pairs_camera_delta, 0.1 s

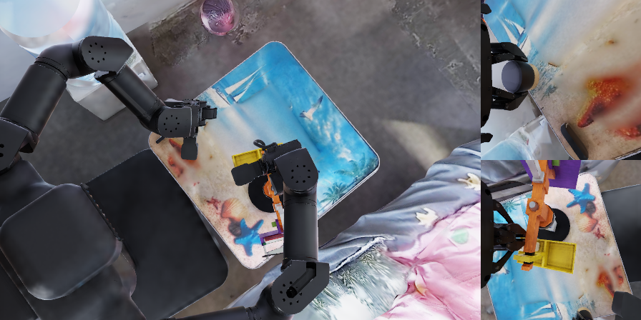R 100 20 1308, -1 12 99, -36 -93 11, 0. L -137 -165 1480, 4 -23 97, -100 -8 2, 53. Camera 1497, 0 -12 -99

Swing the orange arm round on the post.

R: position x=-6 y=+0 z=+0 rotation rx=-0.1 ry=-0.7 rz=-6.1 | L: position x=+0 y=+0 z=+0 grip=-41
